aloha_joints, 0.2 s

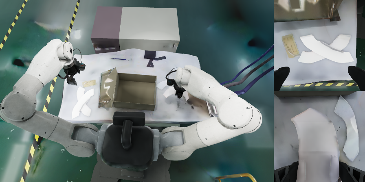R joints -99 52 94 -122 62 29 41, 358 -281 217, 20 -4 -98, 97 -13 21, 50. L joints 103 44 -104 -96 -44 14 -81, 376 339 294, 0 0 -100, -100 1 0, 82. Camera -142 -38 1150, 46 2 -89, 4 -100 0
[1.804, 0.774, -1.814, -1.678, -0.767, 0.243, -1.412, 1.00, -1.723, 0.906, 1.645, -2.136, 1.078, 0.499, 0.720, 0.60]

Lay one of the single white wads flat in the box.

[1.804, 0.774, -1.814, -1.678, -0.767, 0.243, -1.412, 1.00, -1.795, 0.969, 1.763, -2.119, 1.185, 0.562, 0.615, 0.41]
